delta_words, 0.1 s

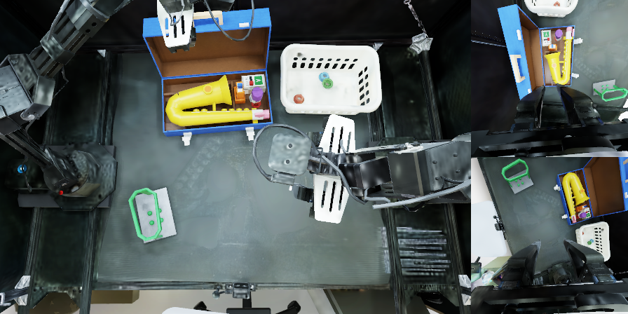R 98 500 91, -38 91 19, 19 -12 97, 50. L -110 544 387, 17 98 10, 8 8 -99, 24. Camera 860, -2 98 22, 100 2 0

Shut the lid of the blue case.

R right 0 tipaway 0 open 1 L left 31 up 9 away 32 tipaway 2 tipright 4 open 1
